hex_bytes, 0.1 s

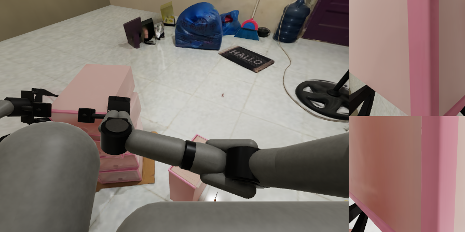R -202 444 421, -31 69 65, 7 -67 74, 89. L -427 421 453, 43 62 65, -9 75 -66, 76. Base. Camera 879, 0 72 69, 100 1 0

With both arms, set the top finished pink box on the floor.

8438437C07EC81E7F50118207C67DD7F780681825D800800800
